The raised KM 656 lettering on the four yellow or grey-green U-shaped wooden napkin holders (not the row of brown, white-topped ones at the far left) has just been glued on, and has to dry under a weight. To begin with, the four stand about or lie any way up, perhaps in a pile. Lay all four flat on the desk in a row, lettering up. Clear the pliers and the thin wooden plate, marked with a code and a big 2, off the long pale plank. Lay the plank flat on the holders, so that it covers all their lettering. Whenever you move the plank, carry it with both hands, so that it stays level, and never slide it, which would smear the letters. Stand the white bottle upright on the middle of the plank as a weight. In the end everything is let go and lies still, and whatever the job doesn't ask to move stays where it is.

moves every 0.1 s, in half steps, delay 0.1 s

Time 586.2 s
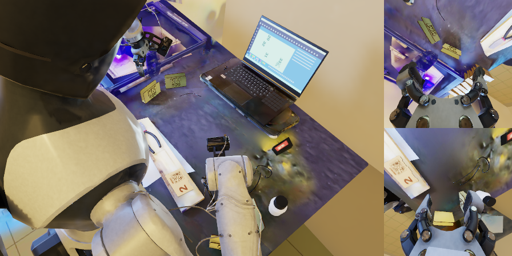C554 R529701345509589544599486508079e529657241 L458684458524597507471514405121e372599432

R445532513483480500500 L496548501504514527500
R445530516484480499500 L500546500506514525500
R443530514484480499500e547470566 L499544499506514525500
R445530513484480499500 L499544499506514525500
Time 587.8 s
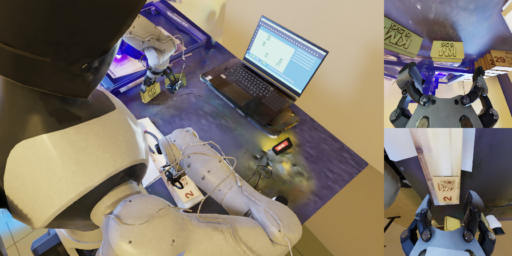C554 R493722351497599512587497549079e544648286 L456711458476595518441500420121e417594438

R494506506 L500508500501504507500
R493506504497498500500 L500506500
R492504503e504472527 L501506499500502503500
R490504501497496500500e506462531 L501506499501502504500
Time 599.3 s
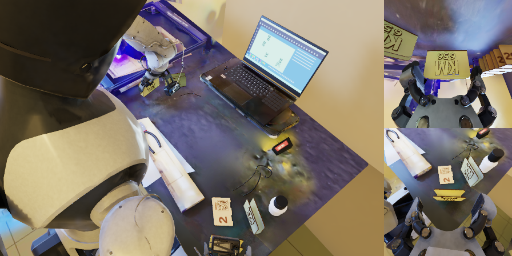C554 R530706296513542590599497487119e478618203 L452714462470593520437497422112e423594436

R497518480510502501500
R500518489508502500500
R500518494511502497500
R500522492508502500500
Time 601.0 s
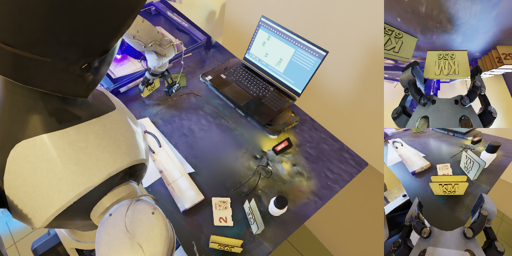C554 R530716291516524596599499483119e484629204 L453714460473595517437496423112e421594436

R512514559 L546504447476504476490
R510512552 L546504447476506476490
R507510544 L546504445474506477490
R504506524 L546502445473506476490
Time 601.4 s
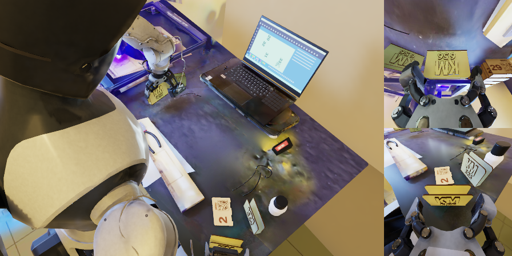C554 R532719301516524596599499483119e488635206 L463715449489599501433493426112e416594438

R501500510 L546504445473506476490
R501500504499500501479 L545504443474504477490
R500500503499500501479 L545504443476504476490
R500492503500500500486 L544504445476504476490e484528507
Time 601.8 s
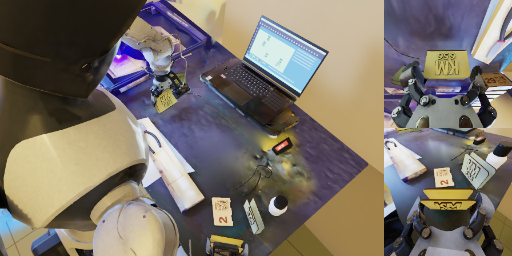C554 R532719304516524596599499484113e488636206 L473716437506598482429492430112e412598439

R499484501500500500486 L542506443473506476490
R500458500500502500486 L541506450476506479490
R500436500 L537504457479504482490
R497444500 L528502466483502486490
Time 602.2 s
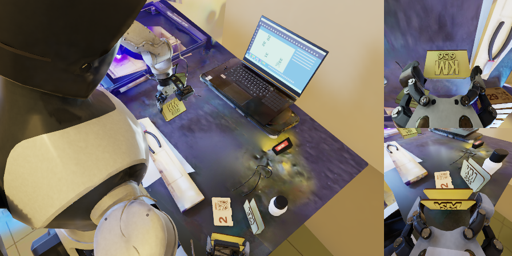C554 R532715304517524596599498483113e487634205 L482716427520592466425492434112e410602440

R497474497e497474494 L531504460482502485490e518510498
R499494499e504488499 L541504450476504479490e527512498
L541506447476506479490
L541508447476506479490
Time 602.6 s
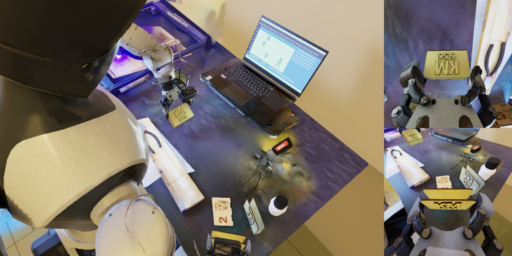C554 R532708304517524596599499483113e486628204 L491716417532580450422493438112e414606440

L545506443474506477490
L545506446474504477490e545528491
L545508446474504477490e554526488
L539510446476506479490
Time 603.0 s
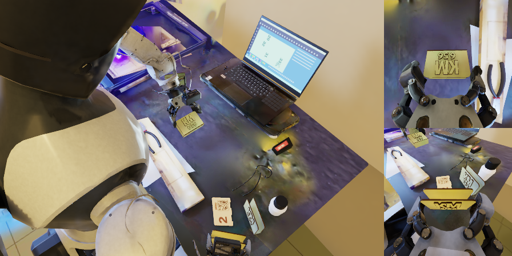C554 R532708304517524596599499483113e486628204 L500716407542565437419495441112e418612440

L532526453482506485490
L530538459484504487490
L517548474493502493490e588518463
L499558493
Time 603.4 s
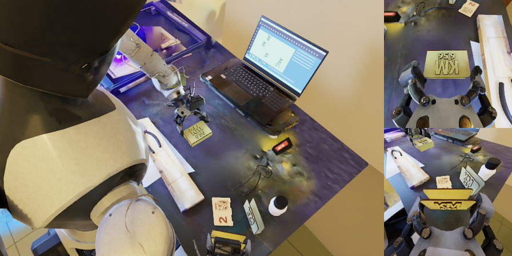C554 R532708304517524596599499483113e486628204 L508718397548548427417497444112e429620436

L493538501
L496518499e532500481
L500504497500500500514e525494486
L500500497500502500510
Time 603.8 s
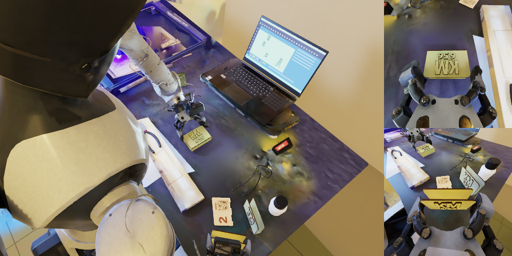C554 R532708304517524596599499483113e486628204 L508726396548548427417497444112e440621431

L499468504500502500507
L499440507
L493452530517504506500
L485478544530506513500e511424489
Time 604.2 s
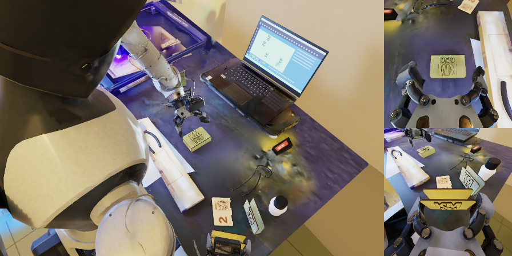C554 R532708304517524596599499483113e486628204 L507720398546551427416498445120e441613431

L483488548534506514500e517430483
L483494548534508514500
L485494550534508514500
L483496551534508514500
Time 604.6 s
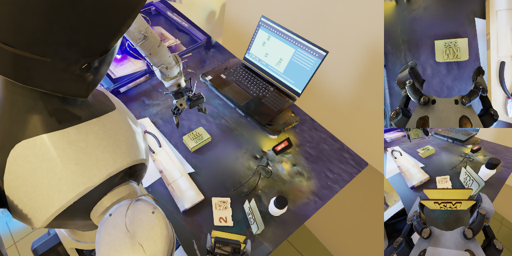C554 R532708304517524596599499483113e486628204 L503719409537572441414502448120e443600428

L483494548534508514500
L482496550534506514500
L483494548534506514500
L483494548534508514500
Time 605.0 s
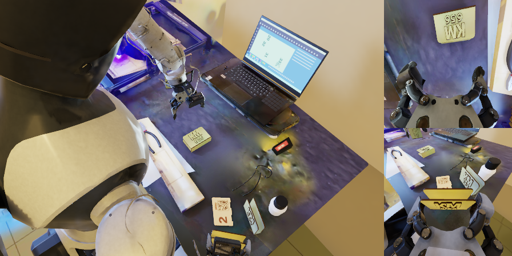C554 R532708304517524596599499483113e486628204 L500719419528586457412505453120e445592424

L485494550534508514500e511474480
L483496551534508514500e510480482
L485496547533508515500
L485496547533508515500
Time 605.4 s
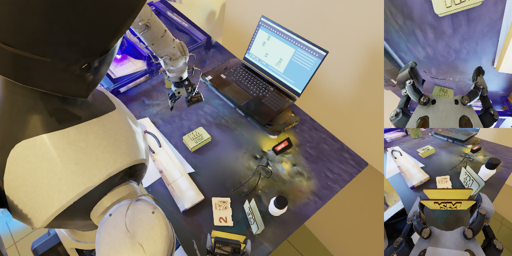C554 R532708304517524596599499483113e486628204 L495718433515597483409506459120e448587419

L483496548534506514500
L482496550534506514500
L483496548533508515500
L483498548534508514500
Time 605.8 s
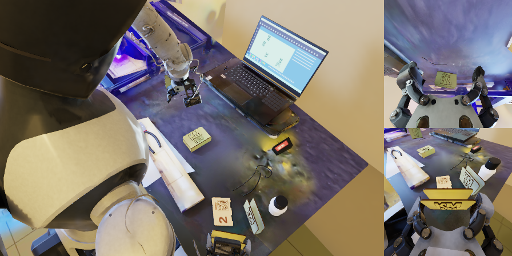C554 R532708304517524596599499483113e486628204 L491717445503600507407506465120e453585413

L485498550534508514500e520510483
L480500548533508515500e518516487
L483500545533506515500
L485498547533506515500
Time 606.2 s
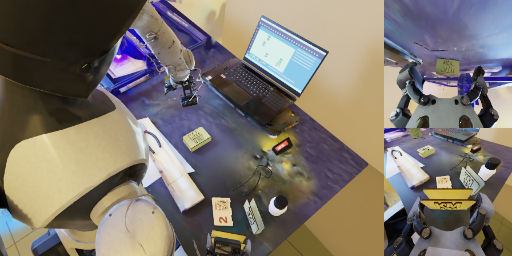C554 R532708304517524596599499483113e486628204 L487716457494594533405504470120e457587409

L485500544531508514500
L487500538526506511500
L490502527518504510500
L496502516511502506500
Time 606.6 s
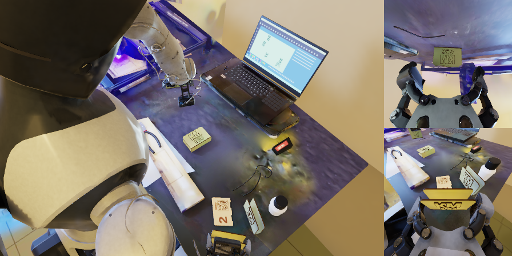C554 R532708304517524596599499483113e486628204 L484715467487585552403501475120e462591405

L496502513510502504500e499512510
L496500516511504506500e497512511
L496504510507502504500
L496504507506502503500
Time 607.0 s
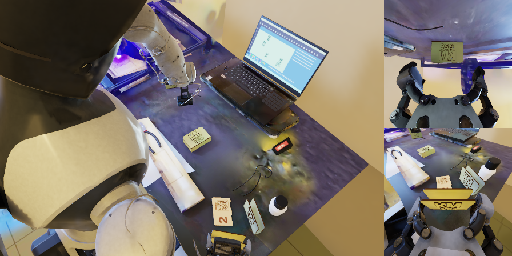C554 R532708304517524596599499483113e486628204 L483714470485579559403500476120e462594406

L497502508506502503500
L499502507507502504500
L499502507507502504500
L497504506506502503500e499510507
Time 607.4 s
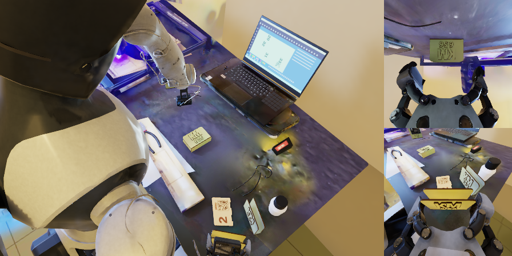C554 R532708304517524596599499483113e486628204 L482714472484577562403499477120e463595406

L497502506e496508510
hold
hold
L503502497
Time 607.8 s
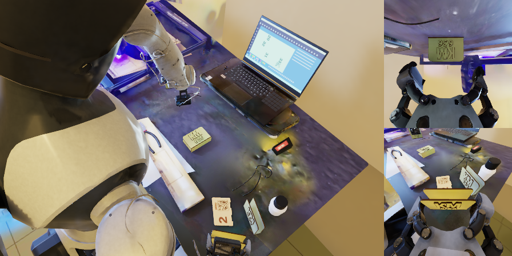C554 R532708304517524596599499483113e486628204 L481714474484575565403498477120e463597407

L503502497
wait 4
L499514510503502500500
L499528521503504500500
L492538534
L490542541500502500500
L490536535
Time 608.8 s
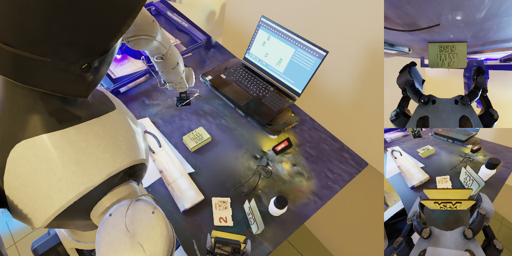C554 R532708304517524596599499483113e486628204 L482719477485574565402498480120e463602408

L489528528
L494516517
L496506510
L499502504501500501478
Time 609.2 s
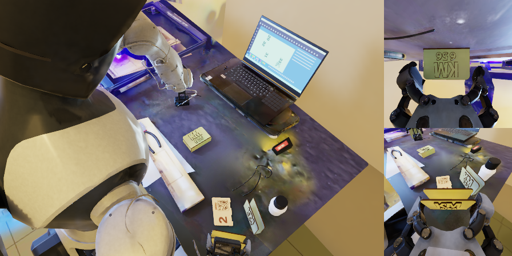C554 R532708304517524596599499483113e486628204 L480725483486574565402498480120e462608411

L497500506501500501478
L499492504500500500487
L499486501500500500487
L497450503500498500487
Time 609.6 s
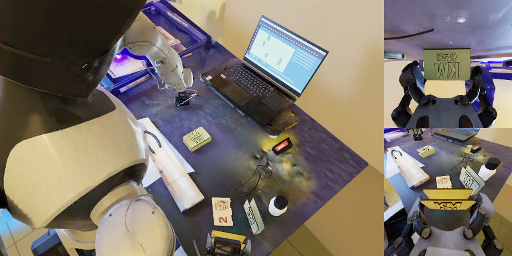C554 R532708304517524596599499483113e486628204 L480724483486574565402498480112e462607411

L499418501
L504438504e486446506
L503478503e487482510
L496500499
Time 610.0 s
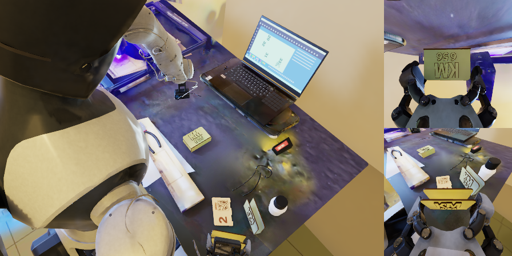C554 R532708304517524596599499483113e486628204 L481714483485574565402498480112e460598411

hold
hold
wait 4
R497502517490496499490 L503502486490498496490
R495504537479492496490 L506506469480496492490
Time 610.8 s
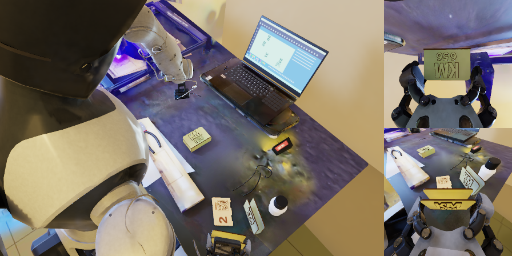C554 R532708304517524596599499483113e486628204 L480714483485574565402498480112e460598412

R492498559473488493490 L508504458473494487490
R489498568470486493490 L510506450467492485490
R488496572469484492490 L511504449465492485490
R490496572469484492490 L510504448466492486490
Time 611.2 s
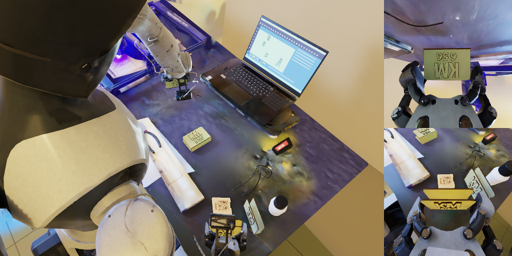C554 R530712315511546588599492492113e493627205 L482716473490588546403502475112e455592415

R489496574470484490490 L511504449466490486490
R489498574470484490490e632492552 L511506446465490485490e459488533
R483498574469482492490e659474581 L511506449465492485490e456492536
R482500572467480493490 L511506446465492485490
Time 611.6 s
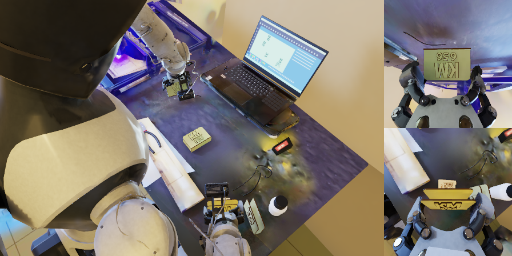C554 R528714329507566575599485504113e515626214 L484718461498598522405505468112e448588420

R485500572467482493490 L510506448465490485490
R486500571466482489490 L510506448465490485490
R489500571466480489490 L508506449466492486490
R489502571467482490490 L510506448466492486490
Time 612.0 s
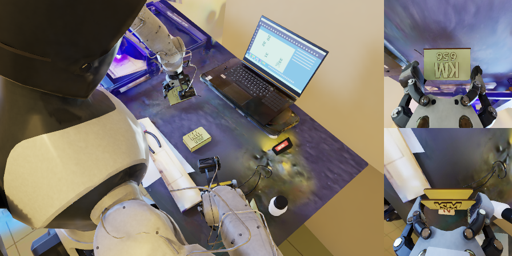C554 R525716343503583556597484519112e543617243 L486719449508600496408506460112e441589426

R495502574469484489490 L511508449465490487490
R492502574467484490490e519496646 L510508450463492486490
R493502575469484492490e503502639 L510508450465492485490e465532530
R489504576470486493490 L508508449466490486490e466534528
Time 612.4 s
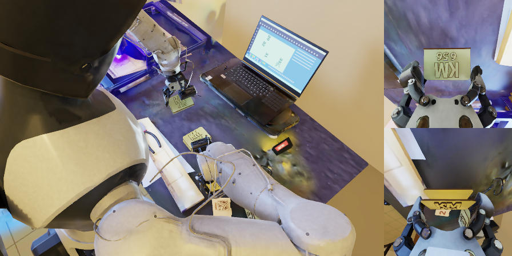C554 R523718355503594533593485533112e551613275 L489720438519594471411504454112e435593431

R492504574467486490490 L511506446465490485490
R492504574466486492490 L510506448463490486490
R493506572469486492490 L507508450465490487490
R495510574469486492490 L507510450466492486490
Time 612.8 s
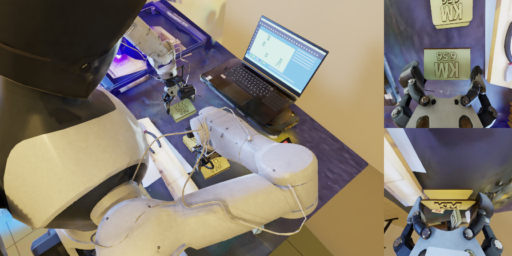C554 R521720368506599509588490546112e545614303 L492720426531581450415501448112e430600435

R493518569466488492490 L507524453472494489490
R493526567467488490490 L505538460479494493490
R493544550476490493490 L503548477489496497490
R496560533483494494490 L501554490
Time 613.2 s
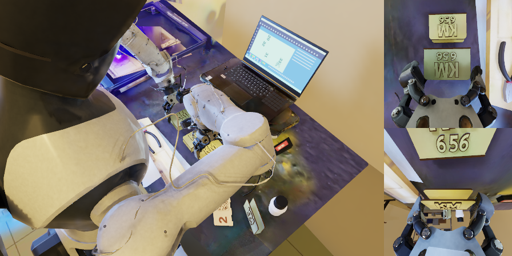C554 R519723379512599488583497556112e533619324 L493724418539569439417497444112e429609437

R500560511490500496490 L500534497
R500556503e470530519 L500514497e525506489
R504534499e484510510 L504502499499500499514e525494489
R504512499 L500500500500502500509
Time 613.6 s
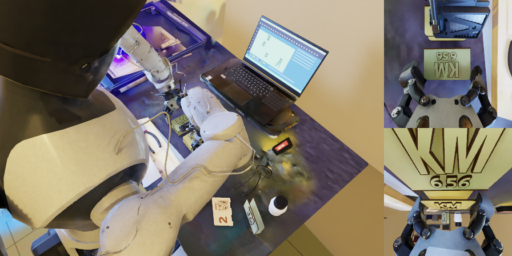C554 R518736382514597481582499558112e522629332 L493730417540567438418496443113e432614435

R504502501500500500514 L499476501500500500507
R501500501500500500509 L500452500
R504470496500500500506 L496440496507500504461
R504440490 L487440493516500510460
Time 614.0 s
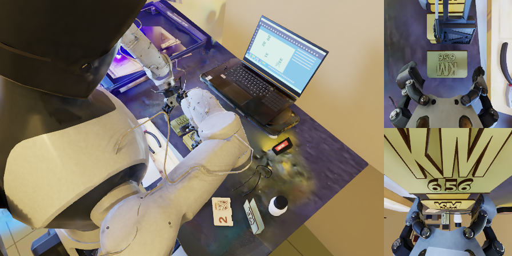C554 R518735382514597481581500558119e522628332 L493725417539568438417496444114e432608435

R520446472499486493500 L480446483517502511474e496412484
R528470449497472489500e527436481 L473458479518502513493
R529484436496468487500e521438482 L463472472520502514500
R536484435496468484500 L462480470518502513500
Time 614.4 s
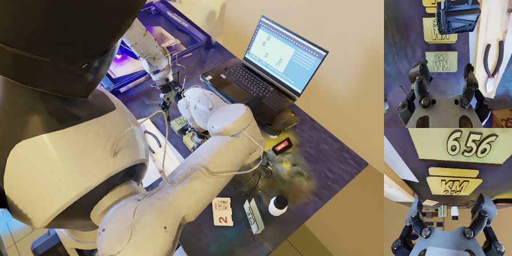C554 R521728375521596482573497568119e527618329 L488716414532580449417497444081e431592433

R534486435494468486500 L457486469518502513500
R531488435493470487500 L457490469520500514500
R531488435496470487500 L456494468518500515500
R531488435496468487500 L457498469520502514500e504470482
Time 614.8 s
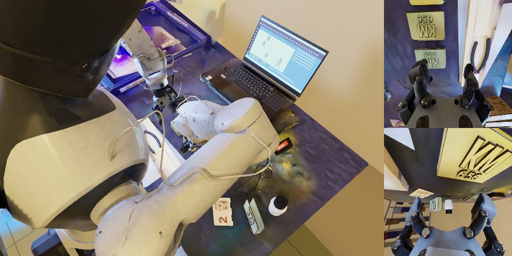C554 R527725361534593485555493584119e530609325 L480714408524589461417497444081e431582428

R529486433496468487500 L456500471520502514500e506476483
R528486435496470487500e503460486 L459498465516500513500
R529488433493470487500e500464489 L457500466517500514500
R531488435494468486500 L456502468520502514500
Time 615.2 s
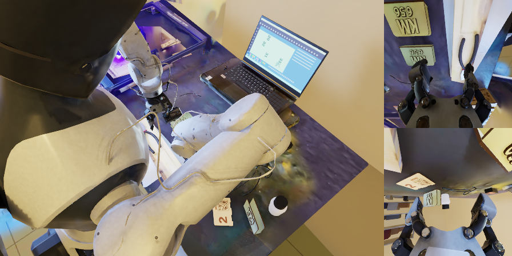C554 R533723348546589492533492594119e532601321 L471714403514596474417497444081e433577424

R527488433496470487500 L457504469520502514500
R527488431493470487500 L456504468518502515500
R528488432493470487500 L457510469517502514500
R529488431493470487500 L459518470518502513500e541516481
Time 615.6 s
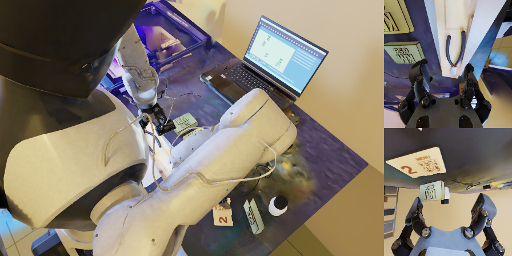C554 R538721335555584501510493599119e532597319 L463715397504599489417497444081e439575419

R518492456496482493500 L473514482511500508500e524516493
R515492462496486493500 L487506487
R518492465497480492500 L496502501
R517492457494482492500 L494502503
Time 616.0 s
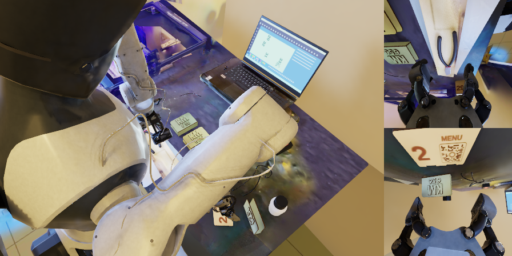C554 R542719326559580508494495600119e531595319 L459716394500600495417498444081e443576417

R511494474497490494500 L494502503
R510496482499492496500e485498516 L496502501
R511496480499490496500e480500520
R510496479497490494500
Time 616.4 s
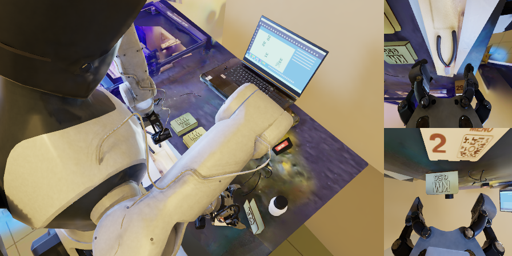C554 R544719321561578511485497599119e530595321 L458717394500600495417497444081e443576417

R508496483499492496500
R506498486497492497500
R504498487497494497500
R503498489
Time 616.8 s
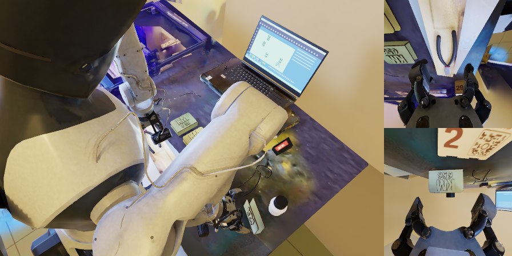C554 R546718318563577514479499598119e528595323 L458717394500600495417497444081e443576417

R504498490499496499500
R504498490500494497500
R503500492
R501502493
